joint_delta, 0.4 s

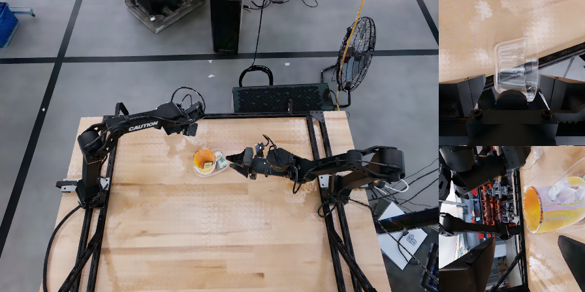R joints -13 85 25 47 0 90, 97 -66 150, 24 94 -23, -5 -23 -97, 63. L joints 34 120 92 -60 -32 -45, 291 169 79, 46 26 -85, 11 93 34, 73. Camera -211 -28 996, 40 0 -91, -2 -100 -1

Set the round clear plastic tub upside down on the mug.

R500500500500500500501 L507505491516500506494
